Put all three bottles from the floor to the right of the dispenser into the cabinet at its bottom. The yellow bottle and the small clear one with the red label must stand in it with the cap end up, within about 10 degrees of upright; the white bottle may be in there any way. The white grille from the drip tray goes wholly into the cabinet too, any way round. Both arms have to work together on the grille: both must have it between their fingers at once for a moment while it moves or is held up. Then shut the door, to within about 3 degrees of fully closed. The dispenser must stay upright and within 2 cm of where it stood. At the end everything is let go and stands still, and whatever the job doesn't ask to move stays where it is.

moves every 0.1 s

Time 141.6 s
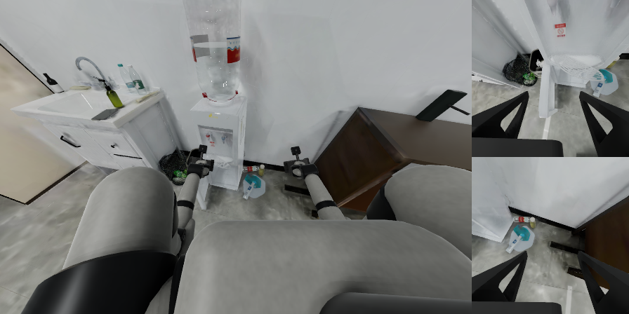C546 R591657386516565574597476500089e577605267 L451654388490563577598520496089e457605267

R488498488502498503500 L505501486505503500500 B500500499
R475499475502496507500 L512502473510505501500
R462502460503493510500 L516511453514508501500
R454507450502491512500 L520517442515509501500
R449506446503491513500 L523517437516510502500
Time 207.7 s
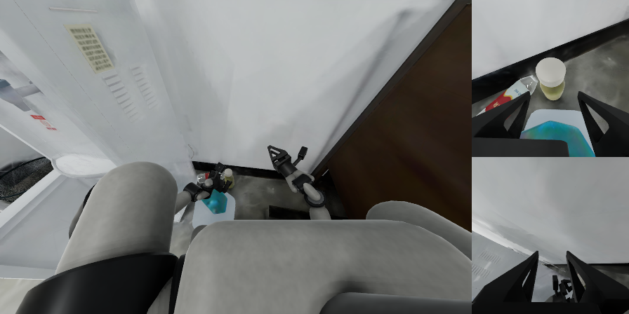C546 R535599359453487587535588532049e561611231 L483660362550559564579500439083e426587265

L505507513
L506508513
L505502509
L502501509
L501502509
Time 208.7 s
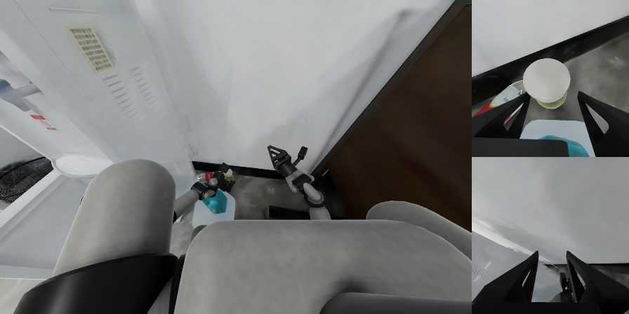C546 R535599359453487587535588532049e561611231 L487667366550560562579499438076e433591269

L498497507502500500460
L497496506502499500460
L497497505501499500460
L497498505501499500460
L497498505501499500460
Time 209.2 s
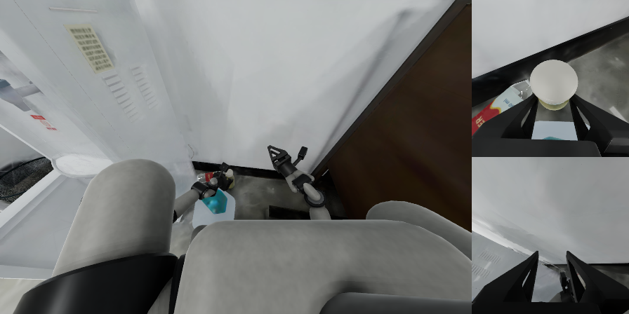C546 R535599359453487587535588532049e561611231 L487666367550560563579499438053e433591269

L498497505501500500460
L499499503
L500499502
L500499502
L500499502
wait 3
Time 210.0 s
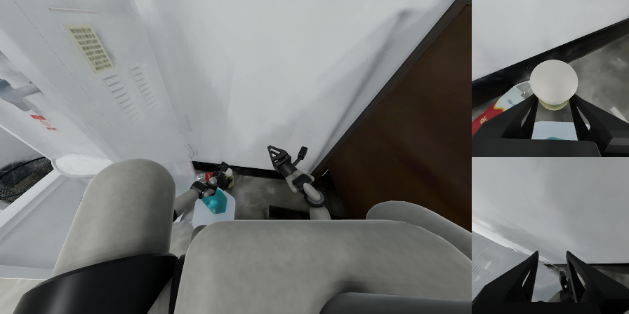C546 R535599359453487587535588532049e561611231 L486666368549560563579500439053e432590269

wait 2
L500485499
L500470498
L493458487
L484459473
L475474455498501503490
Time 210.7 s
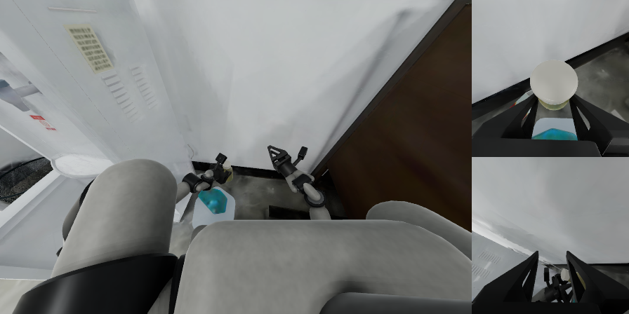C546 R535599359453487587535588532049e561611231 L484645364551556565578501438053e421580265

L470488445496502504490
L466497439495501503490
L467494441496501503490
L468494442497501503490
L467497441496501503490
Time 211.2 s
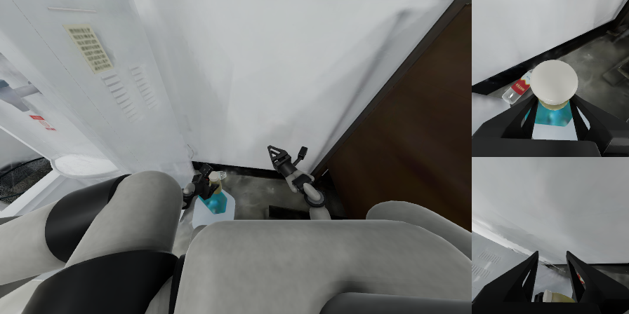C546 R535599359453487587535588532049e561611231 L471638341551559562576503435053e407557256

L466499441495500503490
L464501441495499503490
L459500447497497503490
L456500449497495503490
L450502456497491503490
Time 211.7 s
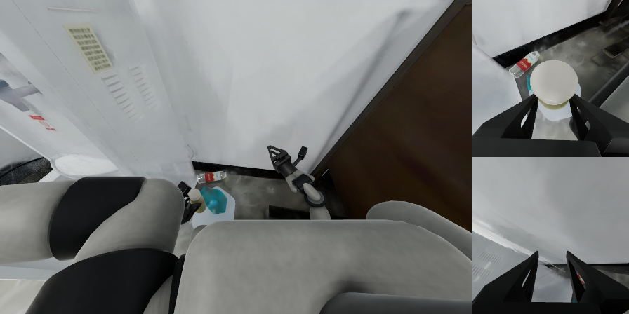C546 R535599359453487587535588532049e561611231 L455635316549562561577501436053e406530257

L444505462498488503490
L439508473499484503490
L438511480499480503490
L438513493500477502490
L439516500501475502490
